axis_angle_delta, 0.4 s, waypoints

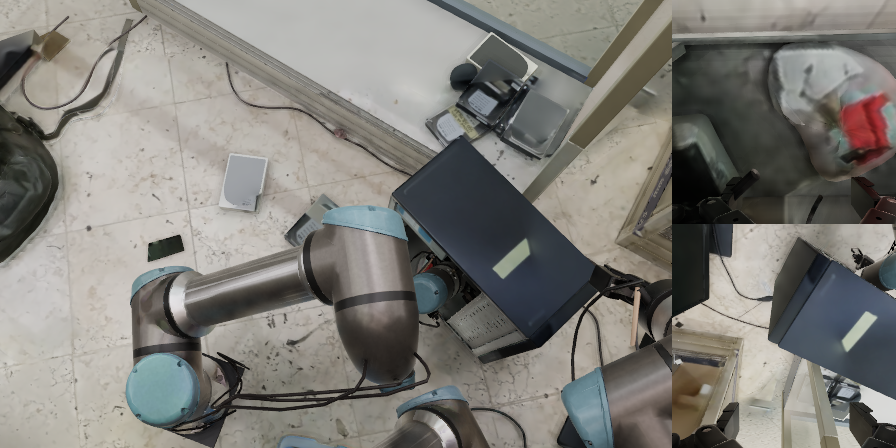R 369 -334 619, 48 0 -88, 0 100 0, 87. L 470 -173 42, 48 -28 -83, 51 86 0, 87. Camera 69 1 1436, 28 10 -96, 34 -94 0

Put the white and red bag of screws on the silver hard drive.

left position: -3.0 7.3 2.1; rotation: 0.07 0.19 0.98 28.8; gripper: 8.8
